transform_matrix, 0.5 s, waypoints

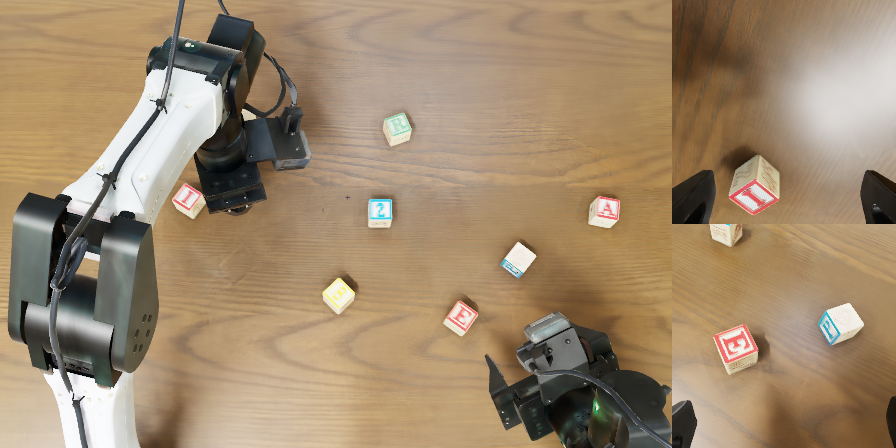R 181 -201 101, 77 25 -59, 42 -89 17, 89. L 383 147 84, -4 1 -100, -95 -30 3, 69. Camera 37 20 914, 34 0 -94, 0 -100 0
right matrix: 0.484 0.424 0.765 0.181 0.377 -0.890 0.255 -0.201 0.790 0.165 -0.591 0.101; gripper: 0.089
left matrix: 0.300 -0.953 -0.036 0.383 -0.954 -0.300 0.008 0.147 -0.018 0.032 -0.999 0.084; gripper: 0.069

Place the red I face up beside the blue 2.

right matrix: 0.484 0.424 0.766 0.181 0.377 -0.890 0.255 -0.201 0.790 0.165 -0.591 0.101
left matrix: -0.104 -0.995 -0.001 0.387 -0.995 0.104 0.004 0.187 -0.004 0.001 -1.000 0.094
